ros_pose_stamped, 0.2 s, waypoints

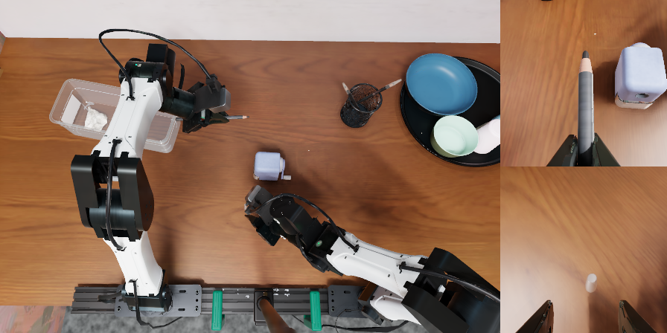R 206 27 58, 41 61 -68, 82 -58 -2, 36. L 404 103 169, 3 -76 -65, -100 -3 -2, 8. Camera 32 43 895, 33 0 -94, 1 -100 1
right_pose: {position: {x: 0.2060, y: 0.0272, z: 0.0579}, orientation: {x: -0.815, y: -0.417, z: -0.352, w: 0.195}}
right_gripper: {position: 0.0364}
left_pose: {position: {x: 0.4042, y: 0.1028, z: 0.1685}, orientation: {x: 0.648, y: -0.635, z: 0.306, w: 0.288}}
left_gripper: {position: 0.0076}

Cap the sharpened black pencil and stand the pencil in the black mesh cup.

right_pose: {position: {x: 0.2069, y: 0.0222, z: 0.0584}, orientation: {x: -0.819, y: -0.404, z: -0.365, w: 0.184}}
right_gripper: {position: 0.0360}
left_pose: {position: {x: 0.3992, y: 0.0995, z: 0.1574}, orientation: {x: 0.655, y: -0.636, z: 0.291, w: 0.287}}
left_gripper: {position: 0.0000}
